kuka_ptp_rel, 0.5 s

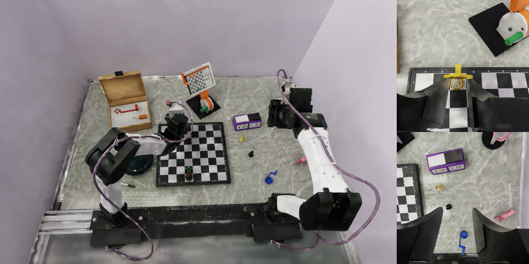R joints -3 68 65 -44 -1 1, 313 -318 225, 69 -3 -72, -5 -100 -1, 52. L joints -40 107 52 24 -33 -22, 408 73 77, 90 -5 -43, -2 -100 8, 28. Camera -173 22 953, 52 -4 -86, -4 -100 2

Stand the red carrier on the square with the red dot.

R: GRIP(51.9)
L: PTP_REL {A1 -2.43, A2 -5.01, A3 -2.75, A4 -3.43, A5 -2.12, A6 -1.62}
